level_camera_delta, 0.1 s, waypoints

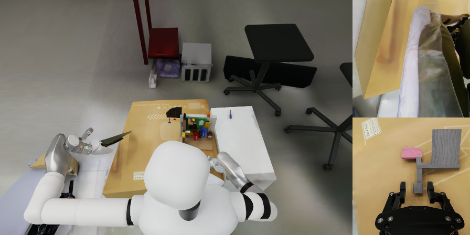R 17 1259 515, -85 50 18, 31 19 93, 37. L -406 1137 527, 47 86 21, 83 -51 23, 70. Camera 1250, -1 83 56, 100 1 0

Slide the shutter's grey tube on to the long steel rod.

R495505503501500500499 L499500500500500500500
